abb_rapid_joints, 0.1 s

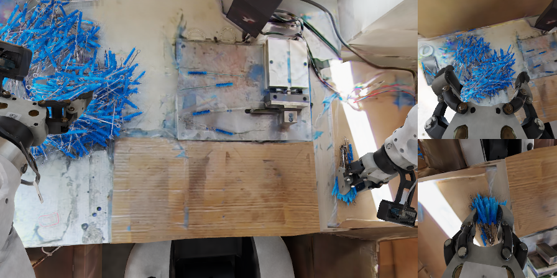R joints 17 -54 -63 -88 -113 -21 -48, 274 -241 21, -45 23 -86, 23 96 13, 41. L joints 89 -75 -113 -118 58 -24 -65, 452 359 199, 78 -18 -60, -23 -97 -1, 120. Camera 298 200 722, 12 -17 -98, -2 -99 17
T_ROB_R: MoveAbsJ [16.7,-54.1,-62.9,-87.9,-113.2,-21.3,-47.8], vmax, fine, tool0;
T_ROB_R: g_MoveTo 40.7;
T_ROB_L: MoveAbsJ [88.8,-74.6,-112.6,-117.6,58.0,-24.1,-64.7], vmax, fine, tool0;
T_ROB_L: g_MoveTo 120.2;

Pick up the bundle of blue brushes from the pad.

T_ROB_R: MoveAbsJ [17.5,-51.7,-65.4,-86.0,-115.1,-19.5,-49.3], vmax, fine, tool0;
T_ROB_R: g_MoveTo 0.0;
